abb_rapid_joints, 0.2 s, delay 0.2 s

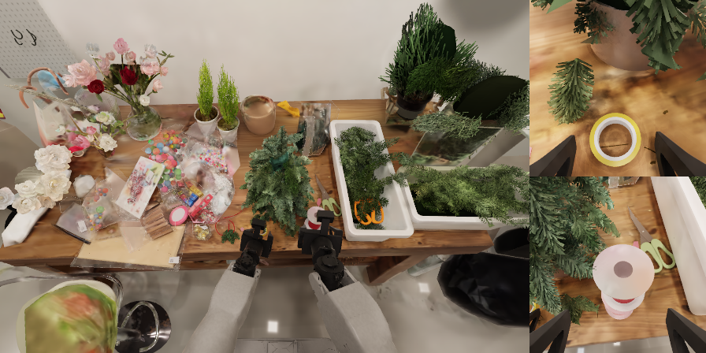R joints 19 -6 21 105 -18 -27 -31, 461 -97 180, 79 -6 -61, -9 -100 -2, 76. L joints -8 6 -19 -73 5 9 -3, 510 81 21, 78 -21 -58, -26 -97 0, 61. Torso joints -151. Base. Head 0 57. Camera 159 58 949, 54 1 -84, 0 -100 -1
T_ROB_R: MoveAbsJ [19.2,-6.2,21.2,104.5,-17.8,-27.4,-30.9], vmax, fine, tool0;
T_ROB_R: g_MoveTo 76.1;
T_ROB_L: MoveAbsJ [-8.0,5.7,-18.7,-72.5,4.8,8.8,-2.5], vmax, fine, tool0;
T_ROB_L: g_MoveTo 60.7;
Set_torso [-150.6];
Set_base [0.0,0.0,0.0];
Set_head [0.0,57.5];

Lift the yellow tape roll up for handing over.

T_ROB_R: MoveAbsJ [20.3,-6.4,21.5,105.6,-17.6,-27.6,-31.3], vmax, fine, tool0;
T_ROB_R: g_MoveTo 76.3;
T_ROB_L: MoveAbsJ [-6.5,5.1,-18.7,-69.9,4.7,7.8,-2.5], vmax, fine, tool0;
T_ROB_L: g_MoveTo 21.4;
Set_base [-0.2,0.0,0.0];
